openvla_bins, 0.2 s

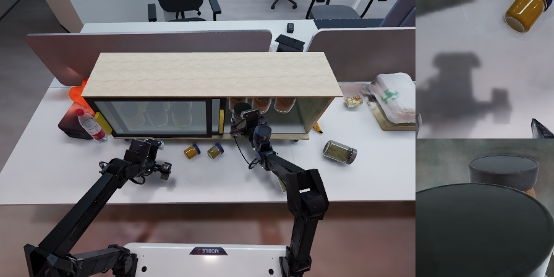R 151 -96 917, -32 -71 62, 94 -28 17, 80. L -202 108 802, 16 8 98, 96 24 -18, 88. Camera 891, -1 -52 -85

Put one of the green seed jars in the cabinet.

127 126 131 128 127 128 167 128 128 128 128 128 128 255
